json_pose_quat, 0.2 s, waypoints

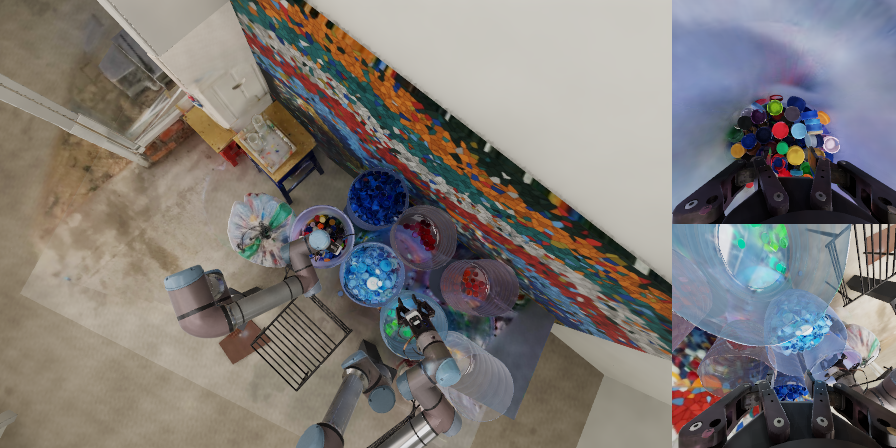R 428 -261 397, 45 46 -76, -58 80 14, 52. L 491 131 125, 1 0 -100, -100 8 -1, 62. Camera 476 56 1569, 8 4 -100, 43 -90 0
{"right": {"position": [0.428, -0.261, 0.397], "rotation": [0.301, -0.265, 0.901, 0.166], "gripper": 0.052}, "left": {"position": [0.491, 0.131, 0.125], "rotation": [0.002, -0.678, 0.735, -0.003], "gripper": 0.062}}

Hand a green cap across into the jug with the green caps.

{"right": {"position": [0.430, -0.255, 0.396], "rotation": [0.300, -0.269, 0.900, 0.168], "gripper": 0.051}, "left": {"position": [0.489, 0.132, 0.119], "rotation": [0.002, -0.690, 0.724, -0.003]}}
